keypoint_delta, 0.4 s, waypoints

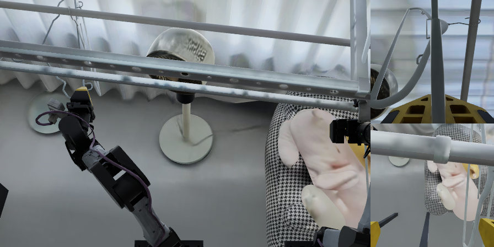R 458 1127 519, 1 88 48, 100 -1 0, 94. L -313 1242 707, 3 2 100, -3 -100 2, 6. Camera 1445, 0 90 43, 100 0 0

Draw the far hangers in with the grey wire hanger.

R500500500 L510493494503500500502489501
